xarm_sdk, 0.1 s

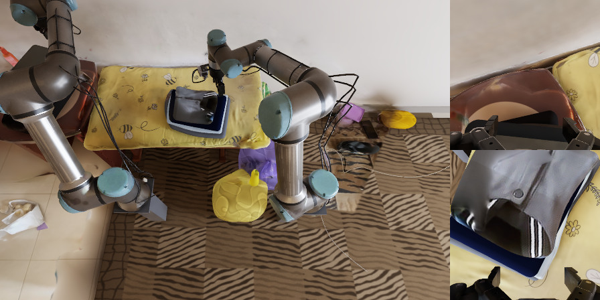R 515 19 203, 1 1 -100, 95 31 1, 88. L 693 804 332, 9 13 -99, -30 -94 -15, 87. Camera -277 -23 1168, 42 0 -91, 1 -100 0
right.set_servo_cartesian([514.9, 18.5, 203.2, 179.5, -0.2, 108.2])
right.set_gripper_position(850)
left.set_servo_cartesian([693.4, 804.3, 331.8, -171.3, -2.7, -18.2])
left.set_gripper_position(846)

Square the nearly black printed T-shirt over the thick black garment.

right.set_servo_cartesian([515.0, 18.6, 203.4, 179.5, -0.2, 108.2])
right.set_gripper_position(846)
left.set_servo_cartesian([692.7, 804.2, 309.3, -173.5, -0.8, -18.1])
